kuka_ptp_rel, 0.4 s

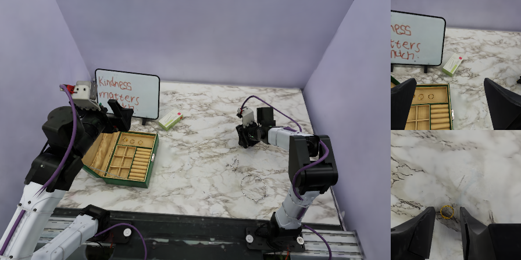R joints 6 104 57 -7 -18 -25, 404 -225 30, 52 36 -78, 59 -81 2, 34. L joints -16 42 58 -23 -3 -14, 274 231 364, 97 -21 -14, -18 -96 23, 87. Camera -159 -5 900, 57 0 -82, 4 -100 3

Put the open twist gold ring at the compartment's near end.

R: PTP_REL {A1 0.05, A2 1.28, A3 0.05, A4 -0.05, A5 -0.05, A6 0.09}
R: GRIP(35.0)
